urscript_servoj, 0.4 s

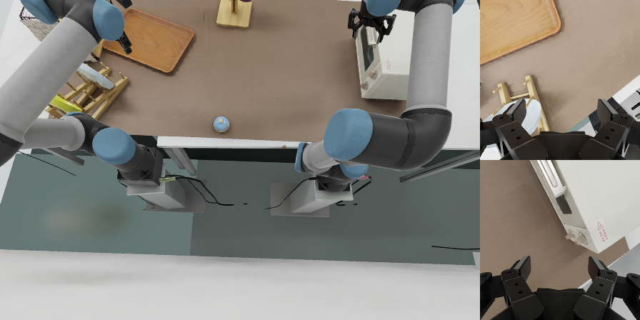R joints -190 -101 93 -80 -108 20, 402 -430 290, -9 -29 -95, -48 -83 30, 70. L joints -205 -116 116 -89 -89 18, 333 417 299, -1 2 -100, -68 -73 -1, 85. Camera -280 4 1004, 29 0 -96, 3 -100 1
servoj([-3.3087, -1.7623, 1.6274, -1.3934, -1.8820, 0.3560]) # right
rq_move(44) # right
servoj([-3.5805, -2.0218, 2.0236, -1.5579, -1.5597, 0.3149]) # left
rq_move(0) # left

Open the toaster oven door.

servoj([-3.0727, -1.4647, 1.5355, -1.5114, -2.3473, 0.2214]) # right
rq_move(95) # right
